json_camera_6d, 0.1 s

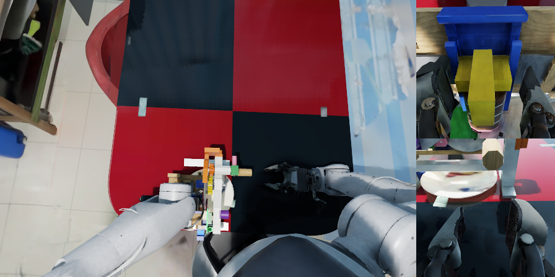R 200 131 911, -100 -5 1, 5 -97 22, 44. L -81 212 875, -1 22 98, 3 -98 22, 69. Camera 994, 0 -22 -97
{"right": {"position": [0.200, 0.131, 0.911], "rotation": [-0.003, -0.219, -0.976, 0.049, -0.975, 0.218], "gripper": 0.044}, "left": {"position": [-0.081, 0.212, 0.875], "rotation": [-0.999, -0.034, 0.000, 0.033, -0.975, 0.219], "gripper": 0.069}}

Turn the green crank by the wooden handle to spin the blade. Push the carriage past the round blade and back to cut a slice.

{"right": {"position": [0.202, 0.134, 0.916], "rotation": [-0.001, -0.220, -0.976, 0.048, -0.974, 0.219], "gripper": 0.045}, "left": {"position": [-0.081, 0.212, 0.875], "rotation": [-0.999, -0.035, -0.001, 0.034, -0.975, 0.220], "gripper": 0.068}}
